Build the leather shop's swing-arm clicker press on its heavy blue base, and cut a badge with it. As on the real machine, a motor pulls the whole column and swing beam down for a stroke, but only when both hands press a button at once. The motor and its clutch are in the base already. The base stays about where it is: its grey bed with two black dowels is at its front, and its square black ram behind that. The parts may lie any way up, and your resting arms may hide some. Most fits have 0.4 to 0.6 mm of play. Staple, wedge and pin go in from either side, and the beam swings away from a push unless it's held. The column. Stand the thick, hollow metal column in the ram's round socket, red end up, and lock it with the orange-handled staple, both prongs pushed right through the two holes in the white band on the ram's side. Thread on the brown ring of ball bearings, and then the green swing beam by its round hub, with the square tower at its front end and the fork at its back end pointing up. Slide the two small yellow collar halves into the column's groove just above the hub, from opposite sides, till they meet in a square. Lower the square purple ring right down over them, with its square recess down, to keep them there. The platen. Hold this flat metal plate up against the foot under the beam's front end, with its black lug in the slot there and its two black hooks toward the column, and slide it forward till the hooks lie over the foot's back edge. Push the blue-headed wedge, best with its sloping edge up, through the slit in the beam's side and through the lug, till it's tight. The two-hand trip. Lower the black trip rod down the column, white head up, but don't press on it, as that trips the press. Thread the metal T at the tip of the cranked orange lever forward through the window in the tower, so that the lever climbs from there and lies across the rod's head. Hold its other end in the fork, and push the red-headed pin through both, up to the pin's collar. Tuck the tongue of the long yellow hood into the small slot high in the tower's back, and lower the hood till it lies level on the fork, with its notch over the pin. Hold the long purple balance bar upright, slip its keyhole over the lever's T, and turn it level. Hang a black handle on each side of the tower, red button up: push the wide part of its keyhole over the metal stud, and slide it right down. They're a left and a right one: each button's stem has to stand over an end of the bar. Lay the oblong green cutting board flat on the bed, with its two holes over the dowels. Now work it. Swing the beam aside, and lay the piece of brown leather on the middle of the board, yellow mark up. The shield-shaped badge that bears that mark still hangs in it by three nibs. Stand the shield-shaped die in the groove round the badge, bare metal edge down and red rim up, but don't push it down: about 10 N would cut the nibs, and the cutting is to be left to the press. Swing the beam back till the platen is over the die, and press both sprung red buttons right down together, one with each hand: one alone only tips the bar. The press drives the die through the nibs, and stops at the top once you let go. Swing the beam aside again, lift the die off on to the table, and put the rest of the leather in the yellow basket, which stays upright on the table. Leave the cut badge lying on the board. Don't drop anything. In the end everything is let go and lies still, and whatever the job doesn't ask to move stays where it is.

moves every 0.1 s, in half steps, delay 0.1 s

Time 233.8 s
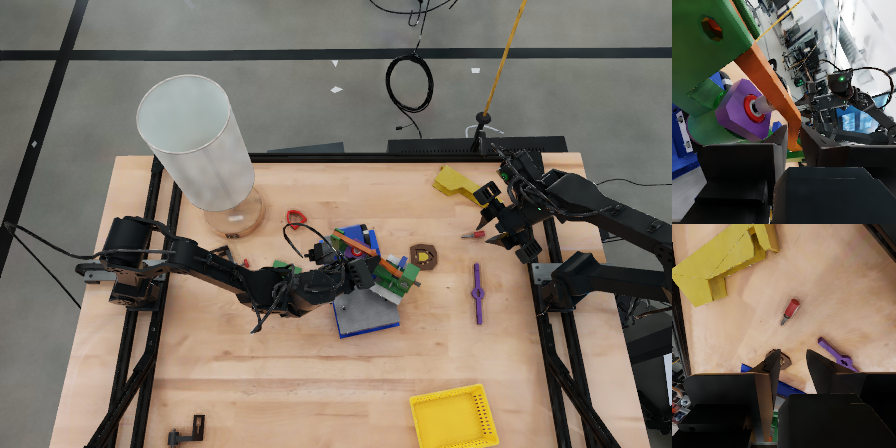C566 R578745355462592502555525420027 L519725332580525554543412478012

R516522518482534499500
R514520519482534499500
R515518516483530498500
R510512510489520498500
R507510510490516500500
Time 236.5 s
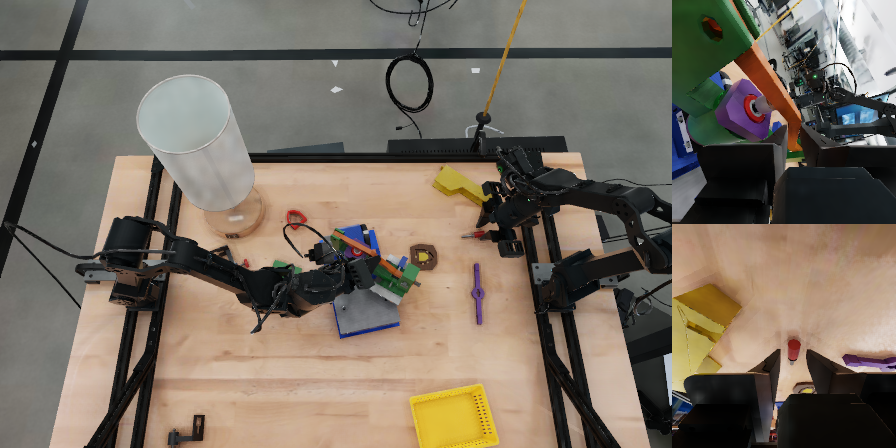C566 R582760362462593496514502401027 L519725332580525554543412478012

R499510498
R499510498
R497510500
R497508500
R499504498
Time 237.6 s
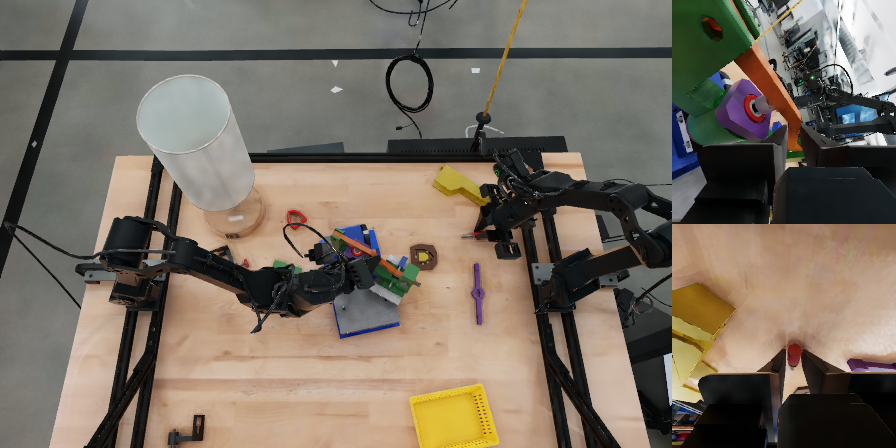C566 R581762362461592496513501401015 L519725332580525554543412478012

R502500499499500498487
R500500500500500500487
R500500500500500500487
hold
hold
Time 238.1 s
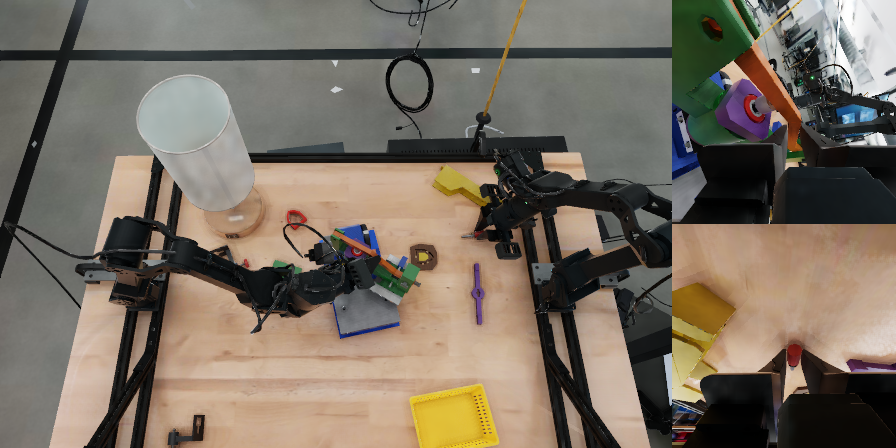C566 R581762362462592496514502401014 L519725332580525554543412478012

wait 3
R500482500
R500464500
R480450500502490503490
R460448500508478507490
R442454503512470509490
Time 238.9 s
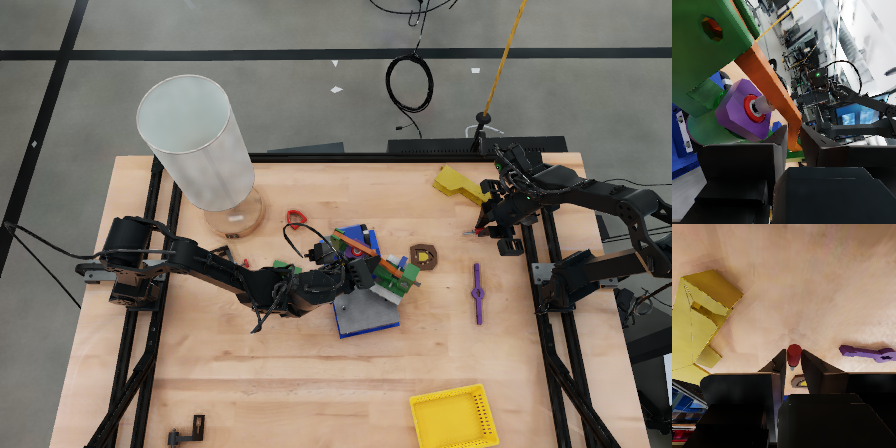C566 R579755362461592495518502402014 L519725332580525554543412478012

R436462501510466510490
R433466500511466512490
R432468499510468513490
R456480498506480508490
R454480499506482508490
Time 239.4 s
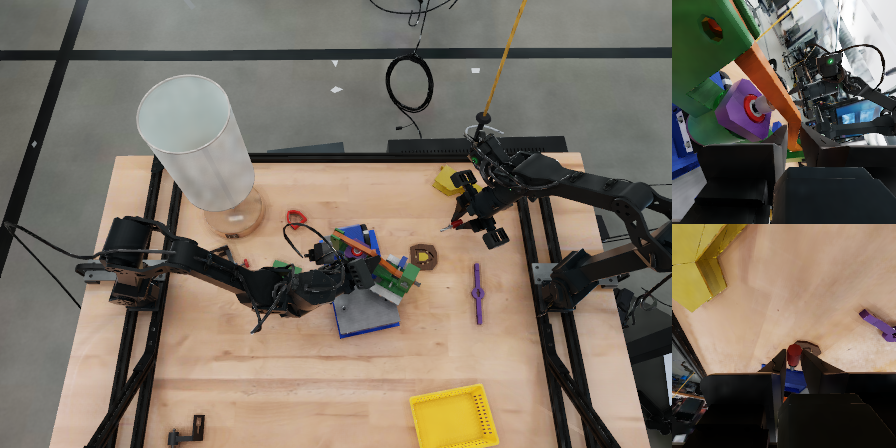C566 R563746361455589491543513411014 L519725332580525554543412478012

R444474502509476508490
R450476500509480508490
R450476500507480510490
R442474499507478510490
R444474499507480510490
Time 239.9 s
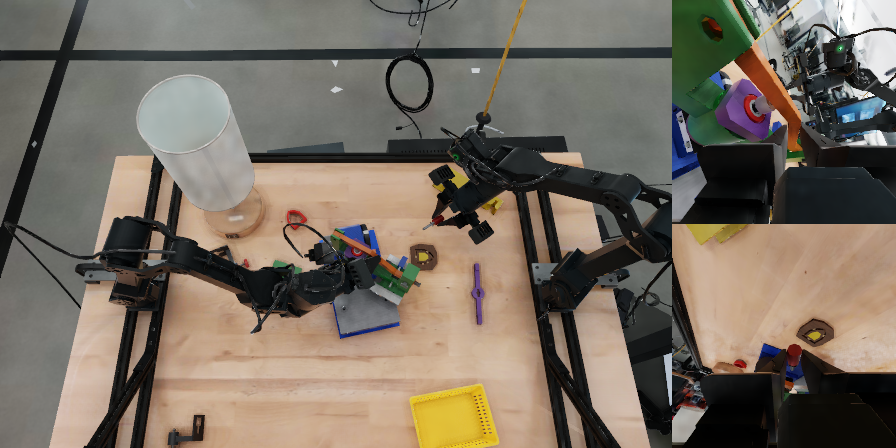C566 R550741361450586488556522420014 L519725332580525554543412478012

R446474498507480510490
R438472501507478512490
R440470500507480512490
R442472499508480511490
R437470499510480513490
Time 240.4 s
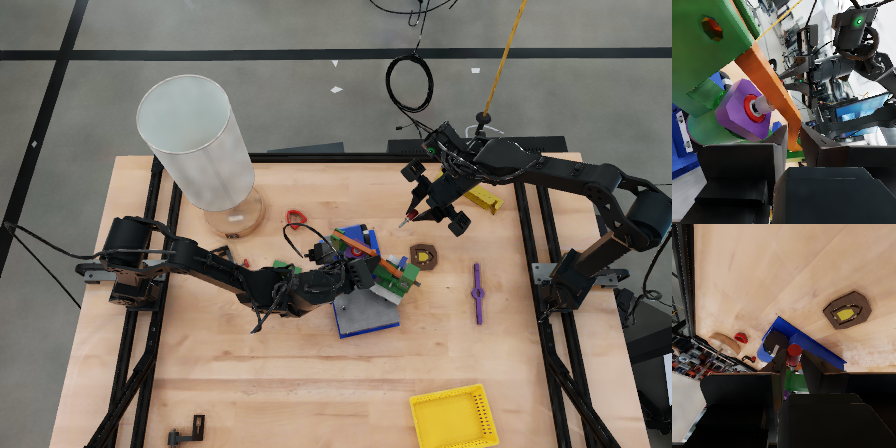C566 R535734361445582484567532433014 L519725332580525554543412478012

R436468501510480513490
R436468501508482514490
R433468500508482514490
R434468499508480514490
R442472499508482511490
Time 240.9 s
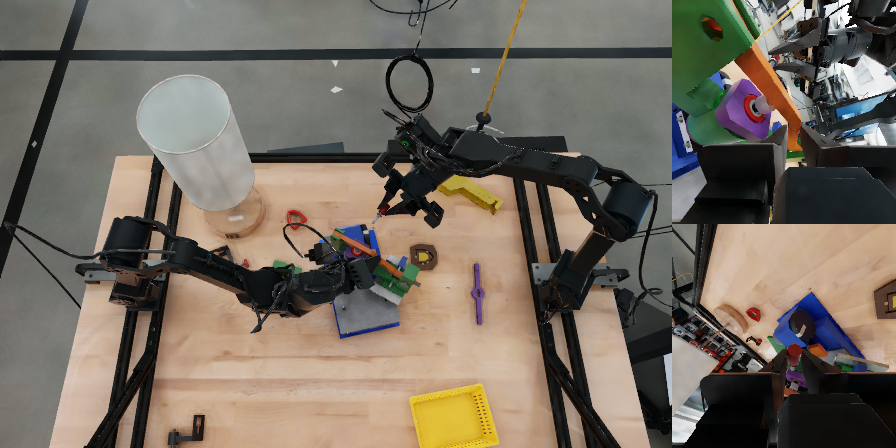C566 R519726360439576480573544448014 L519725332580525554543412478012

R450478497507486510490
R460482497506490508490
R469486498505492506490
R476488501504494505490
R482494496
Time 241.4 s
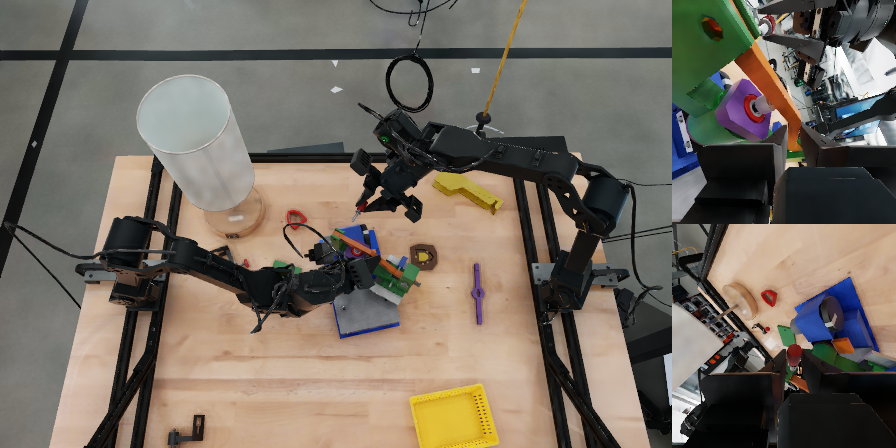C566 R508722360436573477574552458014 L519725332580525554543412478012

R487500492
R488502491
R491502494501498502490
R491502494
R491502494
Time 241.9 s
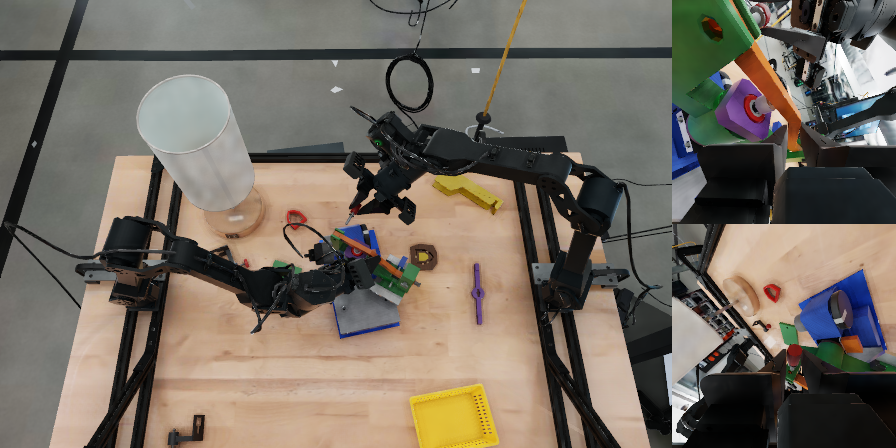C566 R505722358435573477574553460014 L519725332580525554543412478012

R492500493
R494500495
R496500498
hold
hold
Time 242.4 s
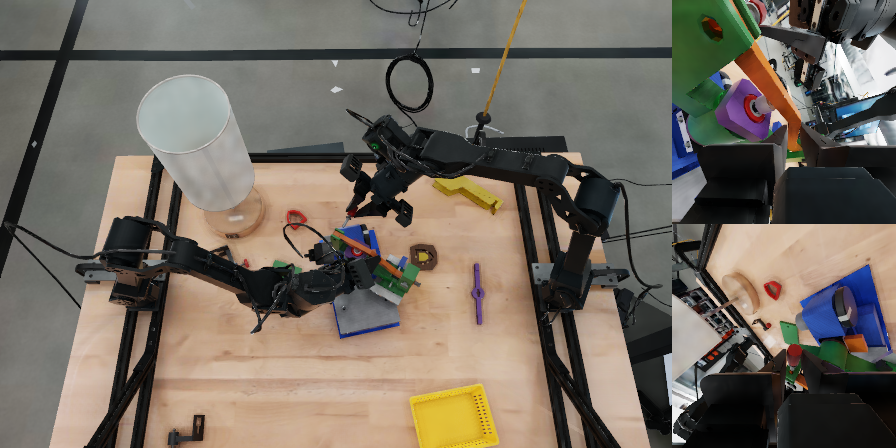C566 R504722356435572476574554460014 L519725332580525554543412478012

hold
R498500497
R494498492501500502490
R493498490
R494498489
R494498489
R494500489
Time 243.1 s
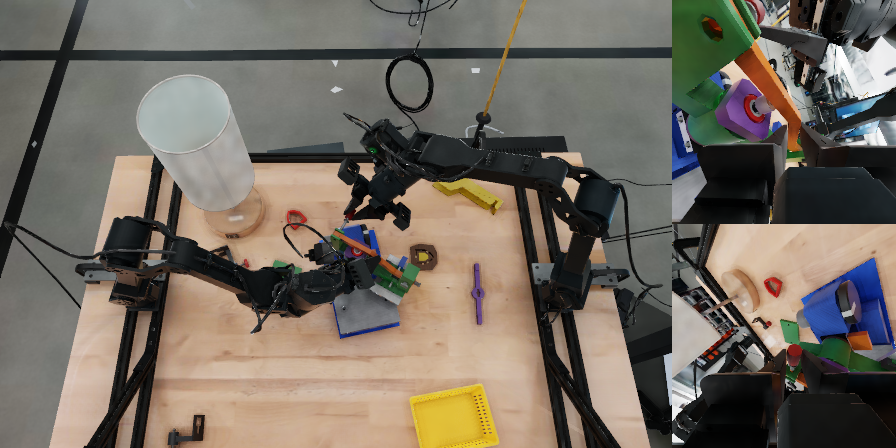C566 R502722355435572477574554460014 L519725332580525554543412478012

R494500489
R496500491
R495500494
R495500494
R496498491
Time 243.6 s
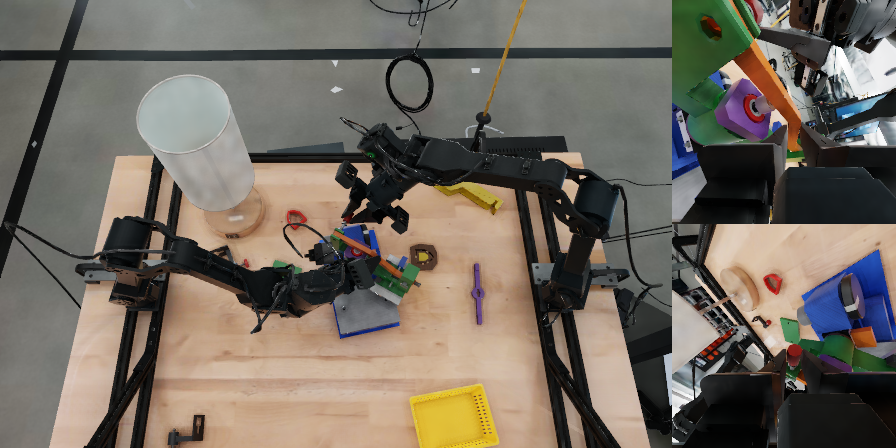C566 R501722353435572477574554460014 L519725332580525554543412478012

R496500491
R498500494
R499500496
hold
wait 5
R498500494 L500500500500500500514
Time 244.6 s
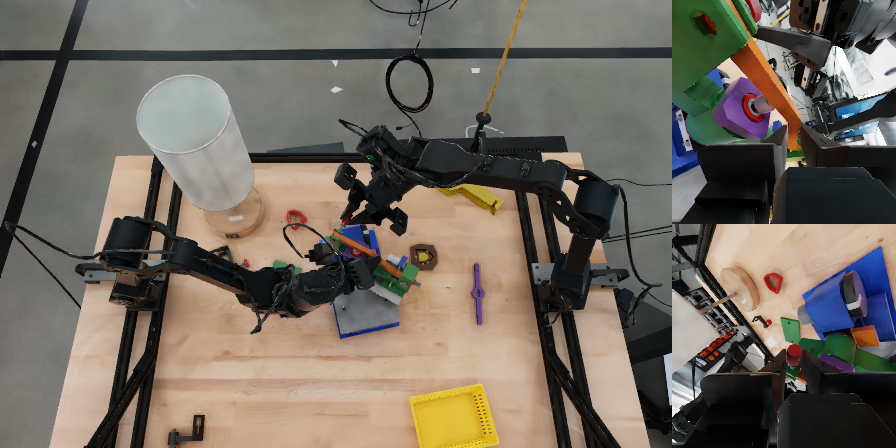C566 R501722352435572478574554460014 L519725332580525554542412478012

R497498492
R496500491500498497490
R495498496 L500500500500500500490
R496496498 L500500500500500500489
R499496498 L500500500500500500493
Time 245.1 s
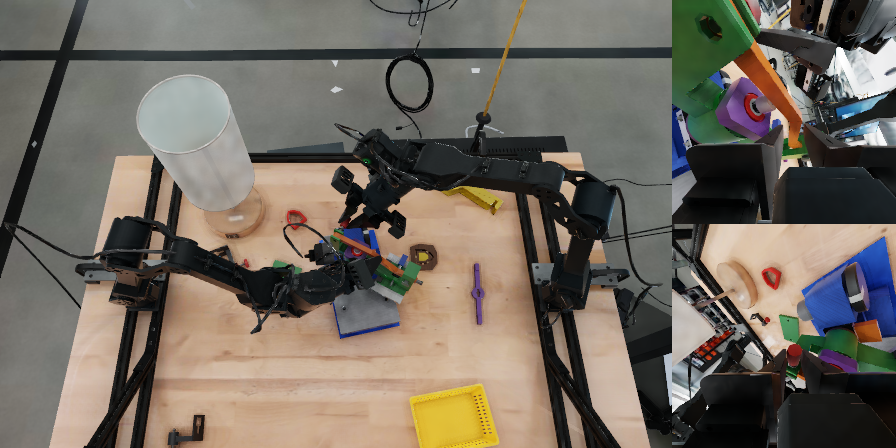C566 R500722350436573477575553461014 L519725332580525554543412478017

R498498501
hold
R497498502
R498500504
R500500500
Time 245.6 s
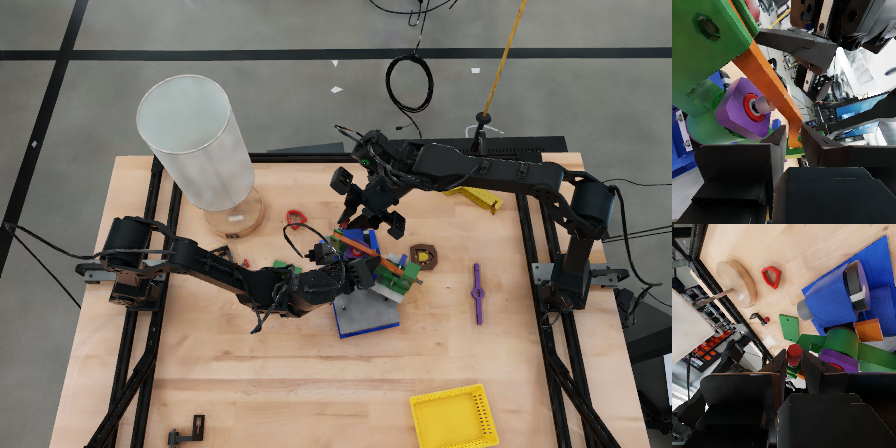C566 R500722349436573477575553461014 L519725332580525554543412478014

R500502500
R501500502
R503500500
R503498500
R500496500
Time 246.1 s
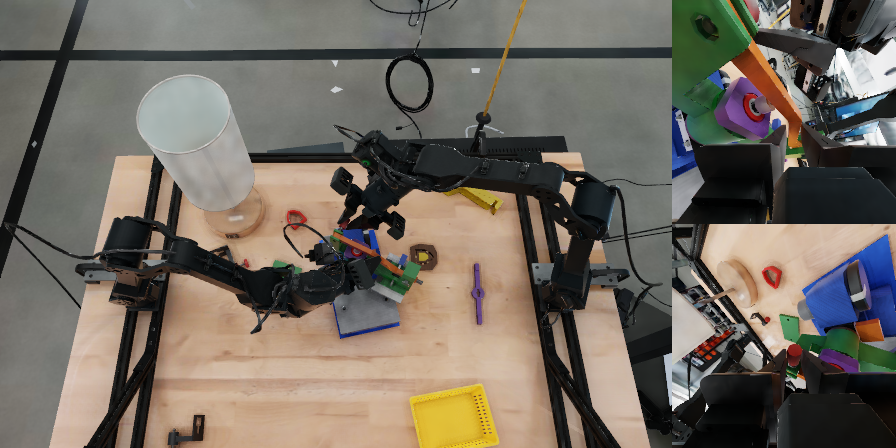C566 R500722349436573477575554461014 L519725332581525554542412478014

hold
R498496504
R496498498
R495500494
R494500492
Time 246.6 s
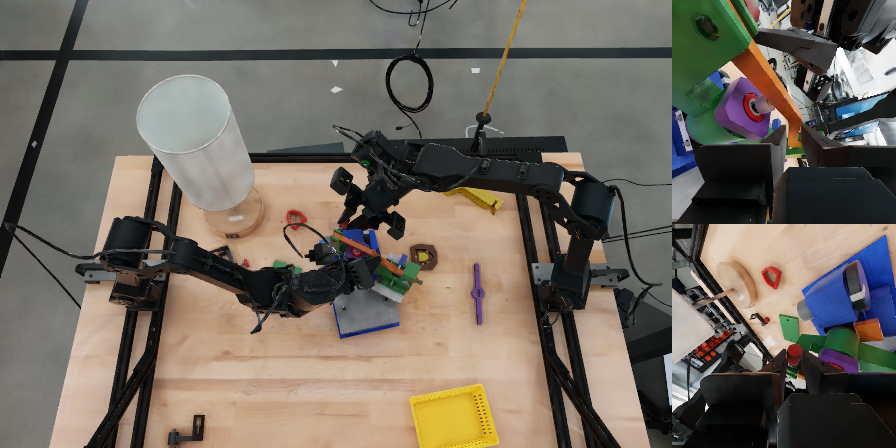C566 R500722349436574477575553461014 L519725332580525554542412478014

R495498494
R496498495
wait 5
R498498501501498502490
R501500502500496500490
hold
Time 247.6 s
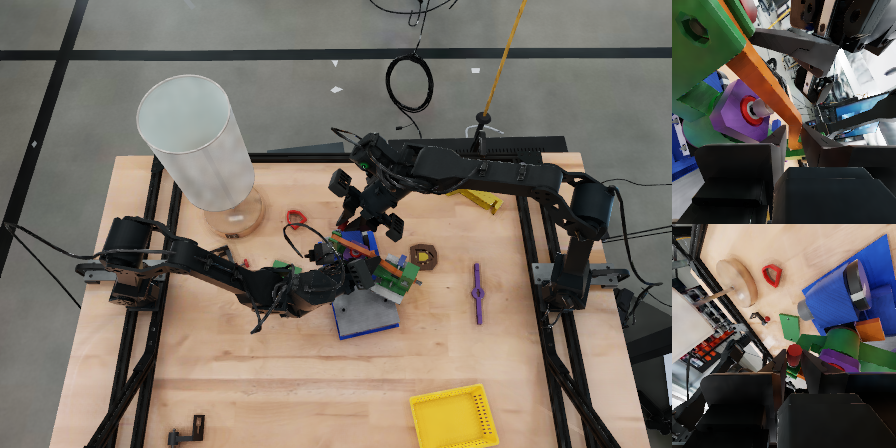C566 R499722348436573477575553461014 L519725332580525554542412478014

R501500502500496500490
R500498503500496500490
R500500500500496500490
R501500502500496500490
R500498500
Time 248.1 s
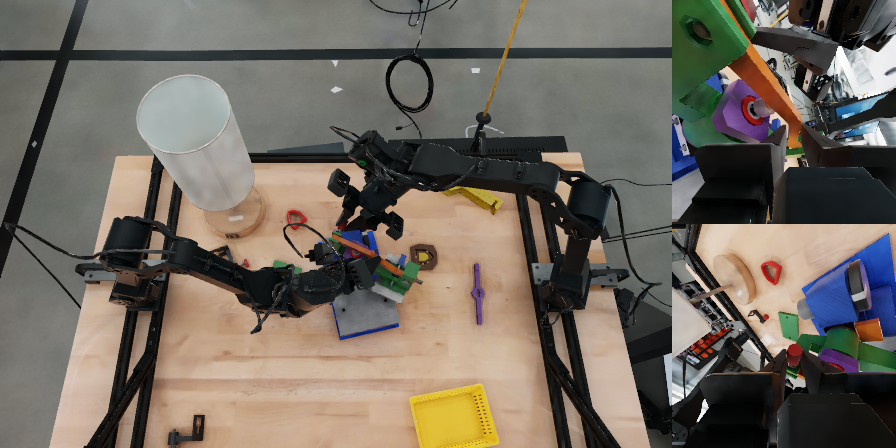C566 R499722348437573474577553463014 L519725332580525554542412478014

R498498497
hold
R498500501
R498500501
R497500500
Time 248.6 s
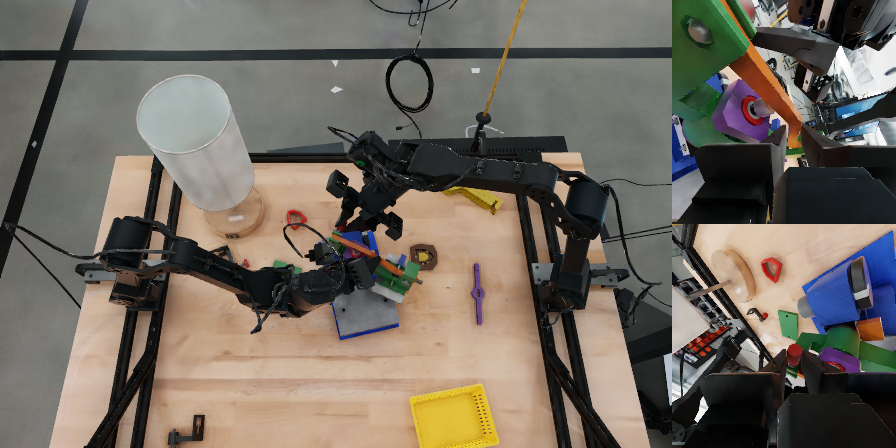C566 R498722348437573473577553465014 L519725332580525554542412478014

R500502500
R501502502
R503502498
R503500498
hold
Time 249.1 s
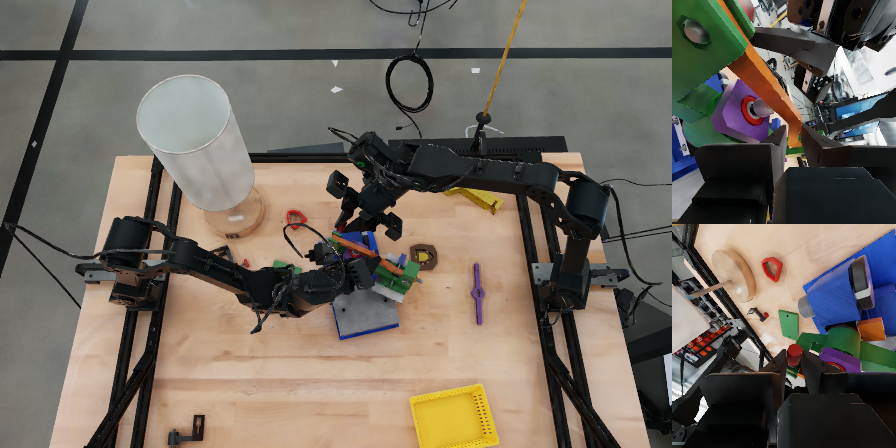C566 R498722348437573474577554465014 L519725332580525554542412478014

R502496499
R500500500
R498498501
R498500501
R499500498
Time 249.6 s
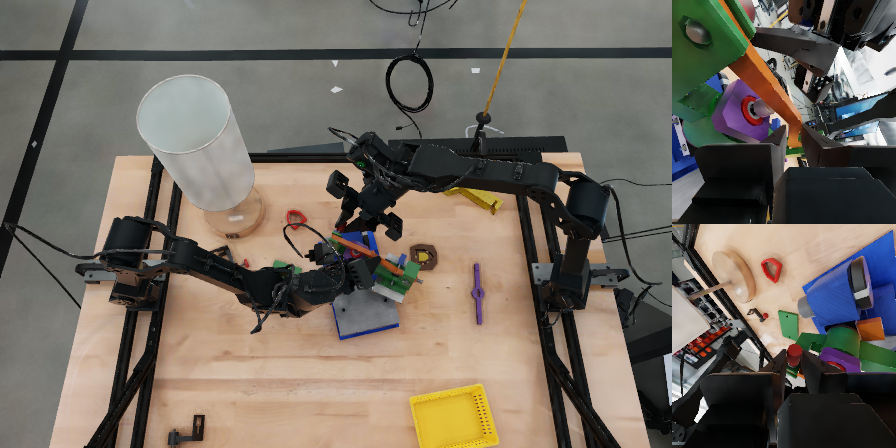C566 R498722348437573474577553464014 L519725332580525554542412478014

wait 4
R500500500501500502514
R500500500501500502514
R499500498500500500512
R502504503
R502502506
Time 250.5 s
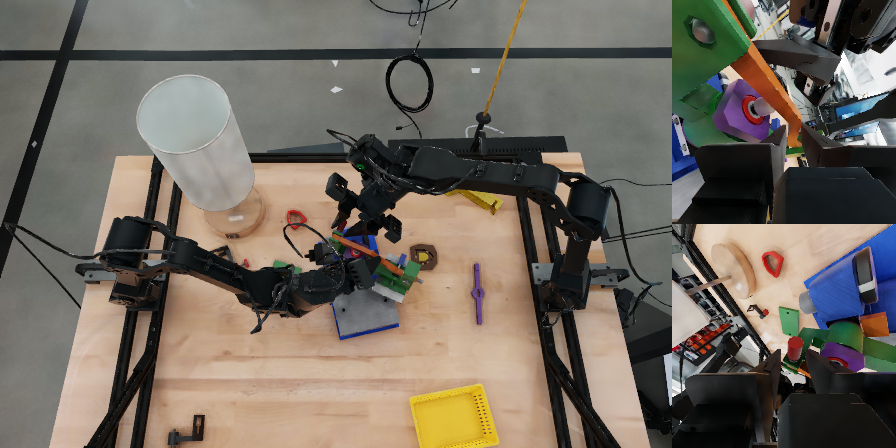C566 R498721346437572473577554465026 L519725332580525554542412478014

R500504507
R499502506
R502502506
R502502506
R510492510
R518482514
